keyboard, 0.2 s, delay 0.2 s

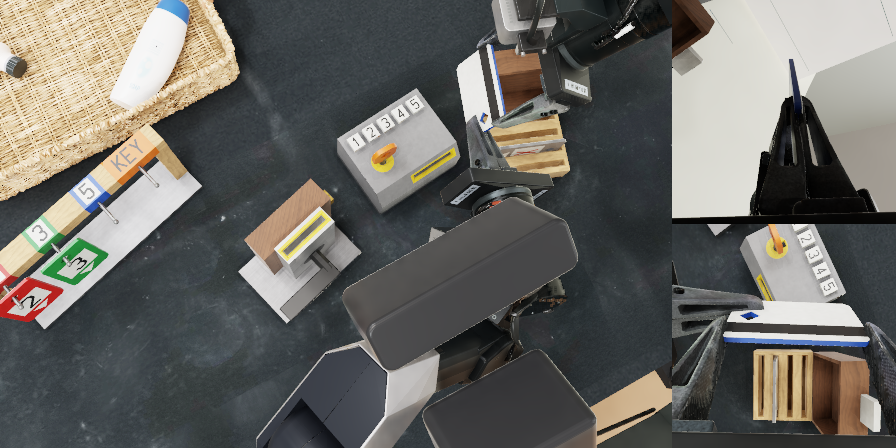R 163 604 276, -62 78 -11, -12 5 99, 86. L 147 637 236, -20 20 96, -87 -48 -8, 4. Camera 817, 0 98 21, 100 0 0

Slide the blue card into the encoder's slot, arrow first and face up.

R> z8 L> x4
